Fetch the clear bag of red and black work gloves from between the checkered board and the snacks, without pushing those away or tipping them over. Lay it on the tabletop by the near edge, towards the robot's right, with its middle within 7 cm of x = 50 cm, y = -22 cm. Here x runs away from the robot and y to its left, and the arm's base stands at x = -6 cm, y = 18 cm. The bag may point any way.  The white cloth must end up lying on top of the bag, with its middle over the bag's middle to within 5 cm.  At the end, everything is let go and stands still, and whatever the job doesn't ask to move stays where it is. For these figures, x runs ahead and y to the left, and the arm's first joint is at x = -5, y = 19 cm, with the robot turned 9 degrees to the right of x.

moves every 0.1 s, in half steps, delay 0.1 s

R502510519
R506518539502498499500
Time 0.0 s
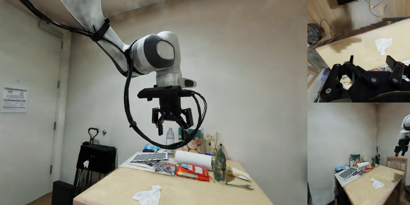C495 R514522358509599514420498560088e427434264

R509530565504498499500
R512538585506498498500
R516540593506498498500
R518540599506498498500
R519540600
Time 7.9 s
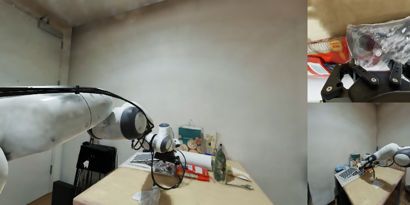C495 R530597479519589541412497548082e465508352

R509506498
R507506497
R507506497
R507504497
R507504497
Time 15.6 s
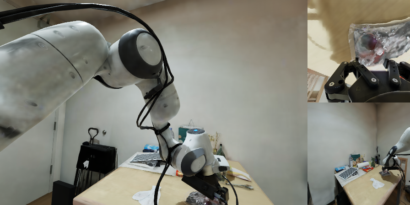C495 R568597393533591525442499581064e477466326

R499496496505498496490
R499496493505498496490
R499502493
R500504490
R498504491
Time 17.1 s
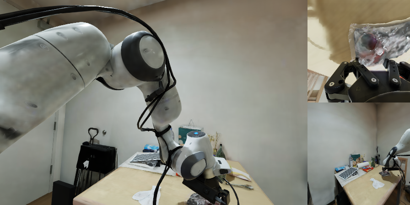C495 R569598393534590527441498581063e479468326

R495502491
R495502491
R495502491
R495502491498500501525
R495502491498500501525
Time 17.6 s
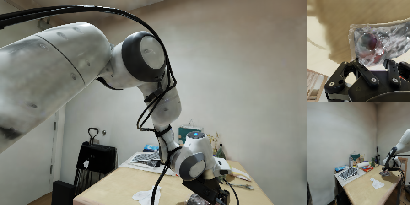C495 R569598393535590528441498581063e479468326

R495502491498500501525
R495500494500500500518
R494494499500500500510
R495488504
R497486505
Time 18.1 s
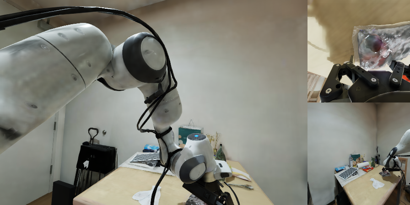C495 R569600391534590526442498581088e480468326

R498486507
R498486507
R498486507
R498486507
R498486507
R498486507
R497486505
R498488504
R498490501
R499492498
R500492497
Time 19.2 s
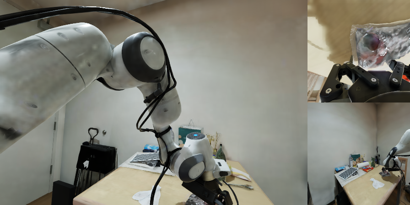C495 R568599392534590527441498581088e479468326

R500492497
R502492496
R502492496
R502492496
R500492497
R500492497
R500494497
R499494496
R499496496
R499496496
R499474493
R499452493
R487416490
R474390487497498503500
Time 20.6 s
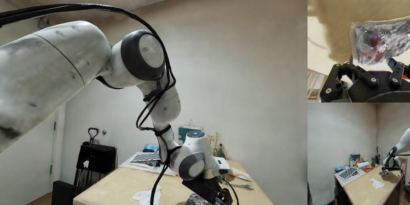C495 R569596393535589528441498581088e478466325

R441410491491492508500
R412438496487488513500
R395470500483484514500
R418490494486488511500
R422500493485488510500
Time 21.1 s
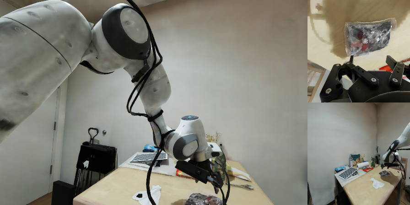C495 R558583395530592527436498577088e469456322

R424504492483488511500
R414504495483486511500
R432498496486492509500
R429496498486490509500
R425496496483490508500
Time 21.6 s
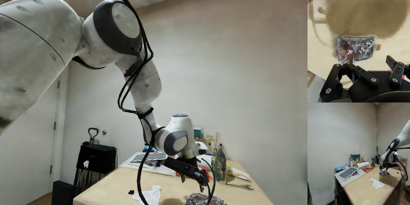C495 R543584397522595523429499570088e463453322

R415498500482488509500
R433496497485492507500
R431496497485492507500
R428496497483490508500
R419498499482488509500
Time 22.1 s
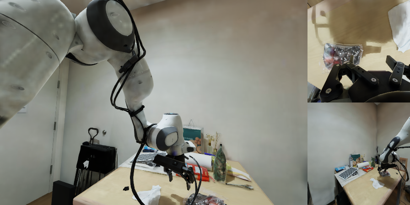C495 R528585400515597518423500564088e458450322

R438496496485492507500
R435496499485492507500
R430496500485490507500
R419498501483488508500
R436496500487490506500
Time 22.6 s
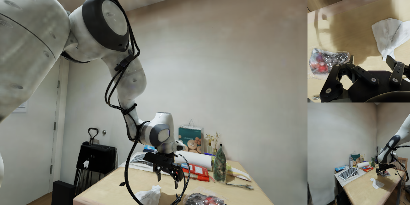C495 R514586402508599512418500557088e454449322

R439494501487492506500
R446494497485492504500
R449494497485494504500
R453494499487494503500
R464494501488496502500
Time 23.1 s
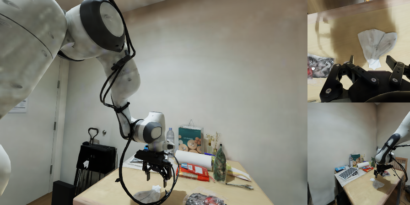C495 R501587404502600507413499550088e451448323

R474494500490498500500
R483494498492498499500
R487492497492500499500
R490492498492500499500
R490492498492500499500
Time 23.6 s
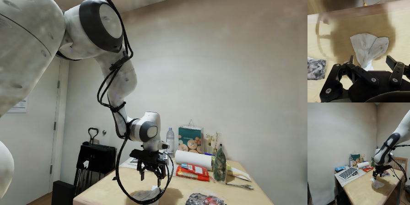C495 R494588405500600504411498546088e450448323

R492492499492500499500
R494492499492500499500
R500490500493502498500
R506490501493502498500
R510490500495504497500
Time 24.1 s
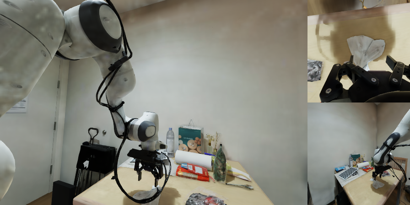C495 R491588405498600502410498545088e449448323

R512490498495504497500
R512492498495504497500
R512492498495504497500
R512492498495504497500
R512492498495504497500
R512492498495504497500
R512492498496504498500
R510494500
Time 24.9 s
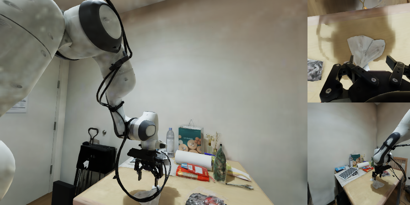C495 R491587405499600501411499545088e449448323

R507496499
R506498498
R506500498
R505500496
R505500496
R505500496
R506500498
R506500498
R506500498
R503500497
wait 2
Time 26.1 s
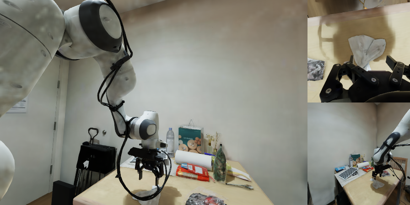C495 R492587405499600500411499546088e449448324

hold
R500522503
R498544504499498498500
R498566507
R498578510
R500570516
R502564519
R504554520
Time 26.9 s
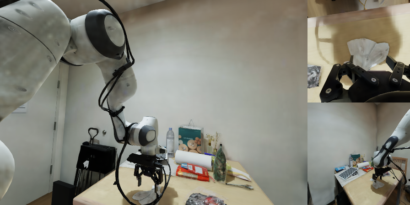C495 R491595403499600498411500545088e450451327

R504548520
R504538517
R504534517
R503534516
R503534516
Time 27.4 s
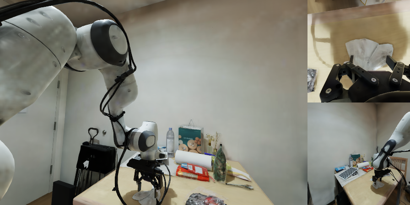C495 R491600404500600497411501545088e451454330

R503536516
R503536516
R503532516
R503528516
R504522515506500501500
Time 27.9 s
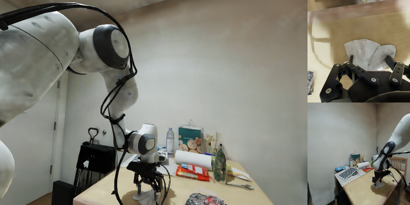C495 R491603404500600497411501545088e452456332

R504518515506500501500
R504516515506500501500
R503516513506500501500
R501516514
R502516512
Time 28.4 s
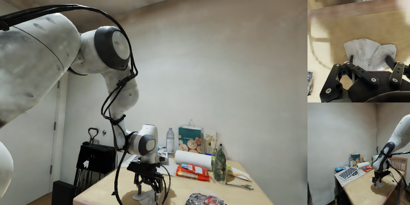C495 R492604405500600498411501545088e453457332

R500512510
R500510510
R500510510
R499510508
R499510508
R499510508
R501510507
R501510507
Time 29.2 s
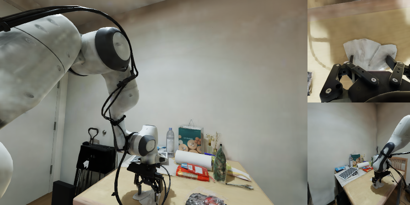C495 R492604405500600498411501545088e453457333

R501510507
R499508506
R499508506
R499508506
R499508506
R499508506
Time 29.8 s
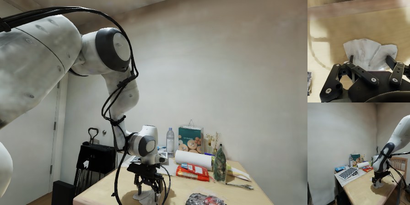C495 R492605405500600499411501545088e453457333

R499508506
R500506503
R500506503
R498506501
R500504500
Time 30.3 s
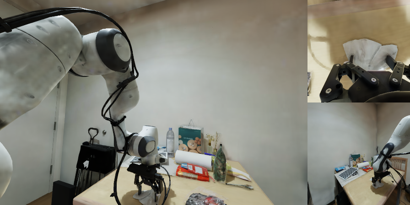C495 R492605406500600500411500545088e453457333

R500504500
R500504500
R500504500
R500504500
R500504500
R500504500
R500504500
R500504500
R499504498500500500460
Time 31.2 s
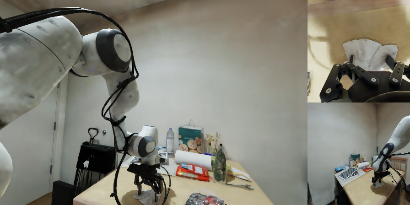C495 R492605406499600500411500545088e453458333

R499504498500500500460
R499504498500500500460
R495510491497500500460
R490516488497500500460
R486520486496500501460
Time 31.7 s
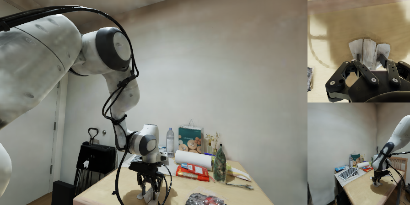C495 R494603408500600502411500545054e453457333

R485524484496498501460
R483526483494498502460
R484528480494500502469
R482528478494500502478
R485530476494500502486
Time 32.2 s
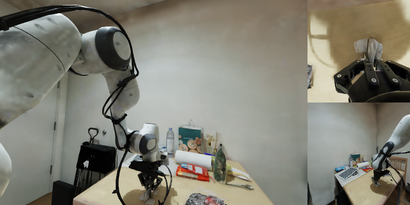C495 R494602409501600503411499545012e453457332

R483530475494500502489
R483530475494500502490
R483530475494500502490
R483530475494500502490
R483530475494500502490
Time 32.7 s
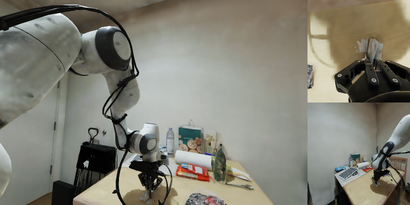C495 R494602409501600503411499545011e453457332

R483530475494500502490
R483530475494500502490
R483530475494500502490
R483530475494500502490
R483530475494500502490
R483530475494500502490
R483530475494500502490
R483530475494500502490
R483530475494500502490
R483530475494500502490
R483530475494500502490
R483530475494500502490
R483530475494500502490
R483530475494500502490
R483530475494500502490
R483508475494496502490
R483486475494494502490
R488444476494488502490
R494404474493482501490
R526388469493472501490
R559382465494462499490
R585408459494460499490
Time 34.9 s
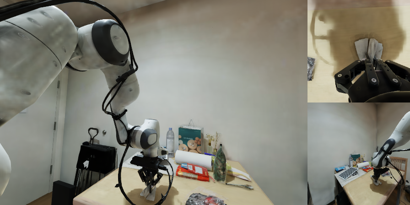C495 R495595409500600502407499536010e453454329

R598440456494460499490
R598466459494462499490
R566480470494472499490
R565486478494472499490
R569488483493470498490
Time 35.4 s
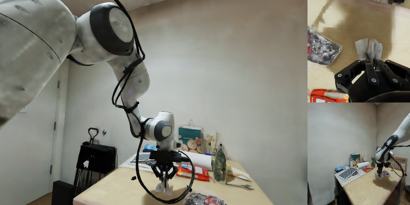C495 R512587403499600503401499515010e458452324

R581488483493466498490
R567486484493474498490
R573486482494474499490
R576486482494472499490
R587486481494466499490
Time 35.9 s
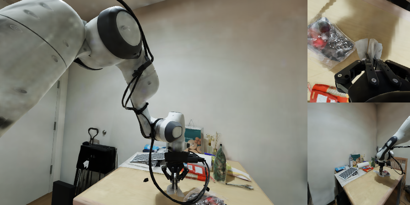C495 R525587401499600502400500498010e464454324

R569486483494474499490
R574488484494474499490
R577488484493470498490
R587486484493466498490
R568486486493474498490
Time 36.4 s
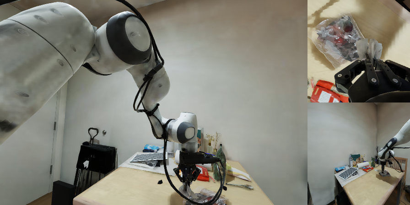C495 R539587398499600503402500481010e470458324

R574486484494474499490
R578486486494472499490
R590486484494468499490
R571486486493474498490
R570492485493474498490
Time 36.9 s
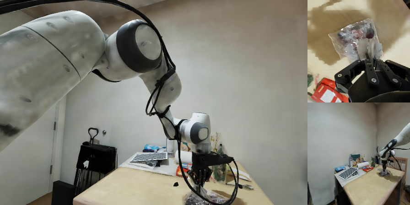C495 R554587396499600503407501464010e477463323

R560496485492472499490
R548494489493476501490
R533504486494484499490
R516512485494490499490
R505516483493494498490
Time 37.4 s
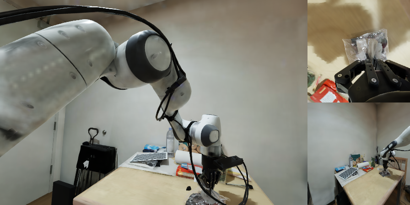C495 R563589394499600503412500452010e483469323

R501508489493496498490
R501502492495498497490
R498500491496498495490
R497506490496498495490
R493510488496498495490
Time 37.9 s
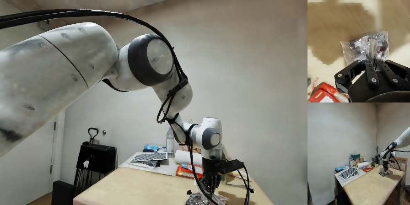C495 R562592393498600502413499451010e484470323

R491514486496498495490
R487518484495498497490
R487516484495498497490
R487516484495498497490
R487514484495498497490
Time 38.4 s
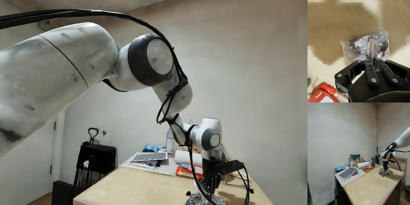C495 R563593393499600502413500451010e484470323

R487514484495498497490
R487514484495498497490
R487514484495498497490
R487514484493498498490
R487514484493498498490
R487514484493498498490
R487514484493498498490
R487514484493498498490
R487514484493498498490
R487514484494498499490
R487514484494498499490
R487514484494498499490
R487514484494498499490
R487514484494498499490
R487514484494498499490
R487514484494498499490
R487514484494498499490
R487514484494498499490
R487514484494498499490
R487514484494498499490
R487514484494498499490
R487514484494498499490
R487514484494498499490
R487514484494498499490
R487514484494498499490
R487514484494498499490
R487514484494498499490
R487514484494498499490
R487514484494498499490
R487514484494498499490
R487514484494498499490
R487514484494498499490
R487514484494498499490
R487514484494498499490
R487514484494498499490
R487514484494498499490
R487514484494498499490
R487514484494498499490
R487514484494498499490
R487514484494498499490
R487514484494498499490
R487514484494498499490
R487514484494498499490
R487514484494498499490
R487514484494498499490
R487514484494498499490
R487514484494498499490
R487518484494498499517
R487524484494498499517
R487528484494498499534
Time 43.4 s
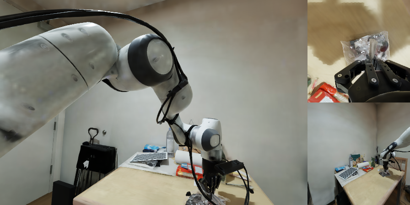C495 R563593393499600502413500451015e484470323

R487530484493498498525
R489534483493498498533
R489536483493498498524
R491532482493498498516
R492528481495498497507
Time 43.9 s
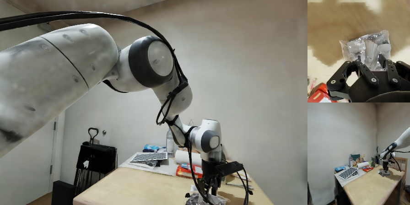C495 R562595393499600502413500451056e484471323

R493522482495500497500
R493522482495500497500
R492522481493500498500
R492522481493500498500
R492522481493500498500
R492522481493500498500
R492522481493500498500
R492522481493500498500
R492522481493500498500
R492522481493500498500
R492522481493500498500
R492504481493500498505
R492486481493500498505
R492452481493500498513
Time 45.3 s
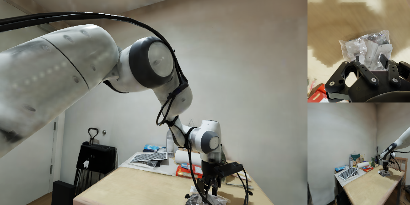C495 R562595393499600502413500451063e484471323

R493418482493500498509
R493386482493500498516
R491364479493500498509
R491368479493500498511
R488384476493500498500
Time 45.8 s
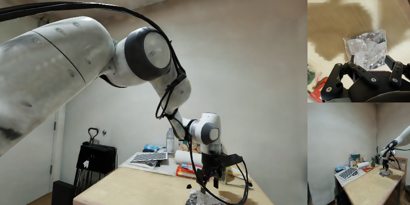C495 R562585394499600503413501451084e482467322

R487422474492500499500
R487452474492500499500
R487472474492500499500
R488480476492500499500
R488480476492500499500
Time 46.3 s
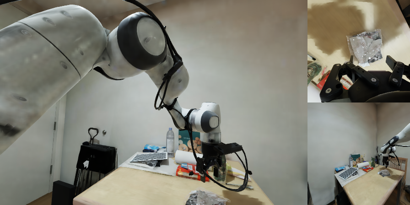C495 R562575394499600503413501450087e479462320

R490478478492500499500
R491478476492500499500
R491478476492500499500
R491478476493500498500
R492478478493500498500
R491478479493500498500
R491478479493500498500
R491478479493500498500
R491478479493500498500
R491478479493500498500
R489478480494500499500
R489482483
R491488489
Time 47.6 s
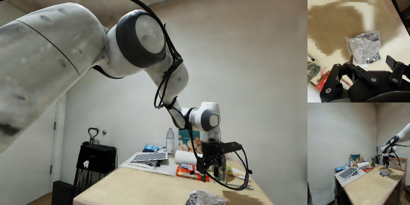C495 R562574392500600501414500449087e479461319

R495494491
R497498493
R498498494
R497498497
R497496497
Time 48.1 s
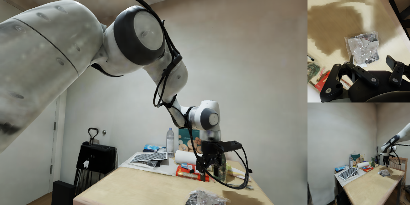C495 R561573391500600501414500449087e478460318

R497496497
R497496497
R497496497
R497496497
R497498497
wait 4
